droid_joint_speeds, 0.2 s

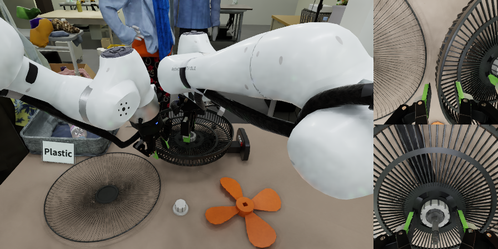R joints 56 40 -30 -76 20 112 130, 610 -9 83, 0 0 -100, -97 24 0, 69. L joints -27 2 -3 -129 -4 149 -76, 499 82 101, 22 -18 -96, 73 -62 28, 43. Camera -50 3 570, 83 0 -56, 1 -100 2

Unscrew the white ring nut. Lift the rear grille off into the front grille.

[0.01, 0.02, -0.01, -0.03, 0.02, 0.03, 0.06, 0.68, -0.01, 0.00, 0.01, 0.00, 0.00, 0.01, -0.01, 0.97]
